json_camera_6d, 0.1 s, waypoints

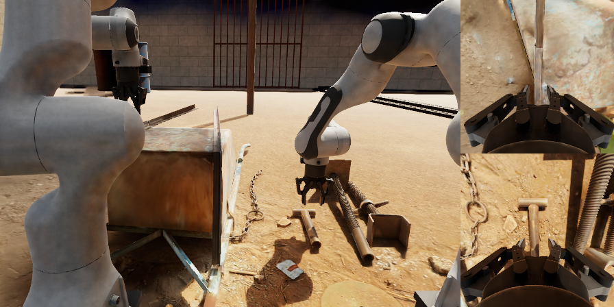R 312 180 1155, 1 96 29, 100 2 -8, 53. L -353 -149 1090, 0 96 30, 94 11 -34, 41. Camera 640, 0 -95 -30
{"right": {"position": [0.312, 0.180, 1.155], "rotation": [0.079, -0.287, 0.955, 0.997, 0.018, -0.078], "gripper": 0.053}, "left": {"position": [-0.353, -0.149, 1.090], "rotation": [0.354, -0.275, 0.894, 0.935, 0.109, -0.337], "gripper": 0.041}}

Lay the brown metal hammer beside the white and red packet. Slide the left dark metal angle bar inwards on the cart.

{"right": {"position": [0.308, 0.198, 1.171], "rotation": [0.062, -0.295, 0.953, 0.998, 0.019, -0.059], "gripper": 0.053}, "left": {"position": [-0.353, -0.149, 1.091], "rotation": [0.354, -0.280, 0.892, 0.935, 0.109, -0.337], "gripper": 0.041}}
